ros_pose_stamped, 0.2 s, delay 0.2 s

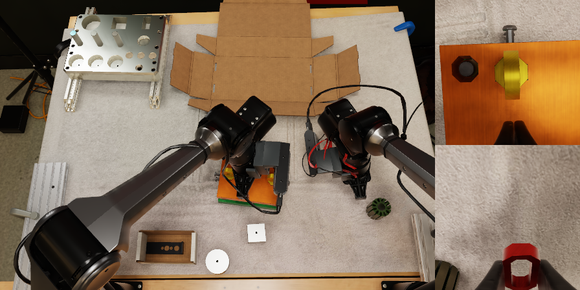R 261 -214 48, 2 -25 -97, 100 5 1, 22. L 251 3 89, -4 -25 -97, -99 14 1, 0. Camera 11 33 853, 37 6 -93, 0 -100 -7
right_pose: {position: {x: 0.2609, y: -0.2136, z: 0.0480}, orientation: {x: 0.685, y: 0.718, z: -0.082, w: 0.093}}
right_gripper: {position: 0.0217}
left_pose: {position: {x: 0.2506, y: 0.0028, z: 0.0888}, orientation: {x: 0.649, y: -0.750, z: 0.081, w: 0.099}}
left_gripper: {position: 0.0000}

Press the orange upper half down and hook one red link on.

right_pose: {position: {x: 0.2521, y: -0.1834, z: 0.0522}, orientation: {x: 0.705, y: 0.707, z: 0.051, w: -0.027}}
right_gripper: {position: 0.0000}
left_pose: {position: {x: 0.2505, y: 0.0030, z: 0.0887}, orientation: {x: 0.650, y: -0.749, z: 0.081, w: 0.100}}
